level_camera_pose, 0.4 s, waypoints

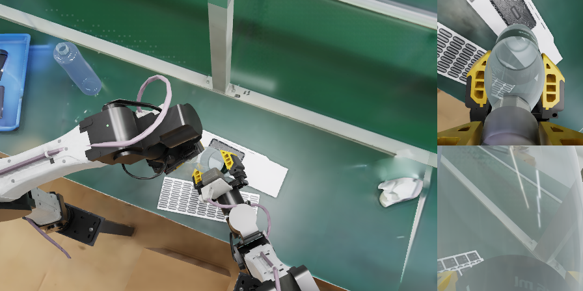R -16 878 205, -41 8 91, 83 -38 41, 62. L -66 763 193, 35 93 11, 82 -36 45, 32. Camera 1031, 0 96 27, 100 0 0
R496719301459508591583462541062 L483691298535593511582464545032

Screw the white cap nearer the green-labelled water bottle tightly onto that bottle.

R496719301459508591583462541052 L484694299535593511582463545000
